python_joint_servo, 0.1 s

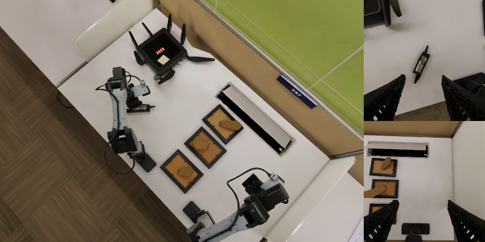R joints -13 78 102 -85 -6 -13, 278 -277 310, 49 -1 -87, 1 -100 1, 94. L joints 55 85 77 -79 15 73, 184 419 161, 24 -11 -96, -32 -95 3, 73. Camera 38 -50 1384, 18 18 -97, 71 -70 0
right.servo_j([-0.234, 1.363, 1.781, -1.485, -0.099, -0.220])
right.gripper.move(0.094)
left.servo_j([0.963, 1.486, 1.349, -1.381, 0.269, 1.273])
left.gripper.move(0.073)

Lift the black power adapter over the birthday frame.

left.servo_j([1.172, 1.655, 1.320, -1.367, 0.400, 1.856])
left.gripper.move(0.072)
